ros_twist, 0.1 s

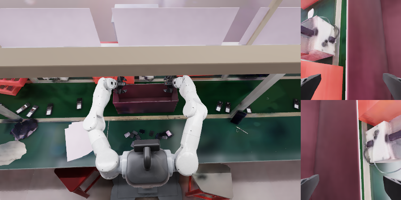R 675 -170 226, 46 47 -76, 85 0 52, 79. L 675 171 229, 46 -46 -76, -86 0 -52, 79. Camera -135 2 1347, 51 -3 -86, -3 -100 1

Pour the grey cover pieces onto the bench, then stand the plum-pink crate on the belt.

right_twist: {linear: {x: -0.071, y: -0.070, z: 0.194}, angular: {x: 0.00, y: 0.00, z: 0.00}}
right_gripper: {position: 0.080}
left_twist: {linear: {x: -0.065, y: 0.070, z: 0.197}, angular: {x: 0.00, y: 0.00, z: 0.00}}
left_gripper: {position: 0.080}
